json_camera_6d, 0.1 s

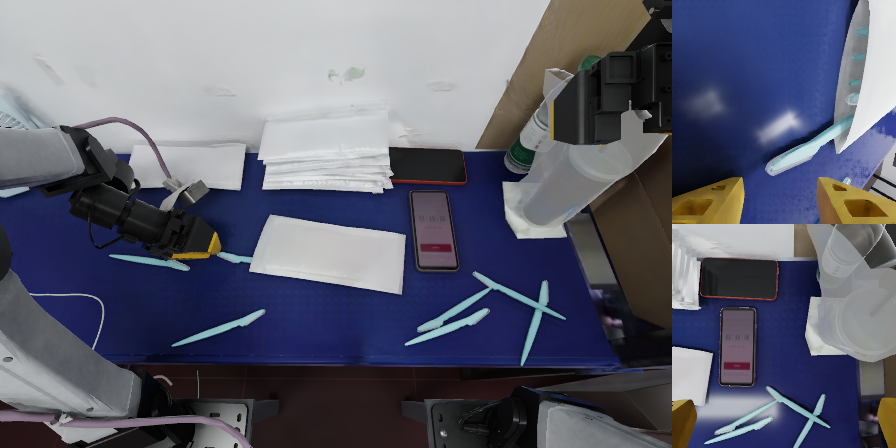R 274 -98 317, 0 -2 100, 100 -1 0, 94. L -219 43 561, 69 43 59, 71 -20 -68, 36. Camera 541, -1 -45 -89
{"right": {"position": [0.274, -0.098, 0.317], "rotation": [-0.015, -1.000, -0.018, 1.000, -0.014, -0.002], "gripper": 0.094}, "left": {"position": [-0.219, 0.043, 0.561], "rotation": [0.169, -0.882, 0.439, 0.708, -0.201, -0.677], "gripper": 0.036}}

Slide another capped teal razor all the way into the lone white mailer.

{"right": {"position": [0.274, -0.098, 0.317], "rotation": [-0.015, -1.000, -0.019, 1.000, -0.015, -0.002], "gripper": 0.094}, "left": {"position": [-0.211, 0.042, 0.560], "rotation": [0.161, -0.887, 0.432, 0.711, -0.200, -0.674], "gripper": 0.036}}
